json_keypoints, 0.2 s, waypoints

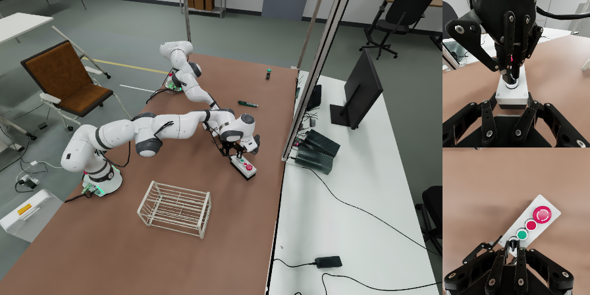R 700 -149 96, -6 10 -99, 10 -99 -11, 21. L 675 -134 51, 68 -48 -56, -58 -81 -1, 71. Camera 814 -944 1130, -18 61 -77, 96 30 1
{"right": {"points": [707.0, -161.7, 215.3, 697.4, -128.7, 98.4, 701.8, -169.6, 93.9]}, "left": {"points": [594.2, -76.4, 118.6, 648.9, -170.9, 51.1, 701.9, -96.5, 51.6]}}

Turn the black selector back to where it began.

{"right": {"points": [706.8, -161.7, 217.9, 696.7, -128.0, 101.3, 701.0, -169.0, 96.5]}, "left": {"points": [594.3, -76.3, 118.7, 660.5, -154.6, 51.2, 690.3, -112.8, 51.5]}}
